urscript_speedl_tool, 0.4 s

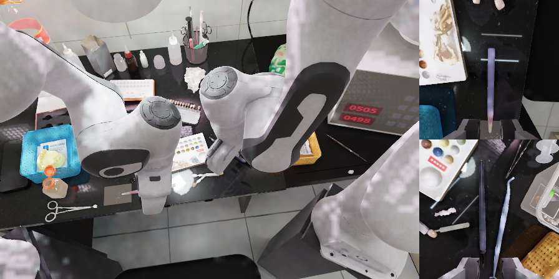R 77 657 340, 23 97 5, 62 -19 76, 19. L -158 659 252, -27 96 -5, 18 0 -98, 17. Camera 728, 0 88 48, 100 1 0

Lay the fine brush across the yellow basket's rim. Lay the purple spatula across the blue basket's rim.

speedl(in_tool([-0.001, -0.001, 0.007, 0.00, 0.00, 0.00]), a=5) # right
rq_move(188) # right
speedl(in_tool([0.004, 0.000, 0.007, 0.00, 0.00, 0.00]), a=5) # left
rq_move(195) # left
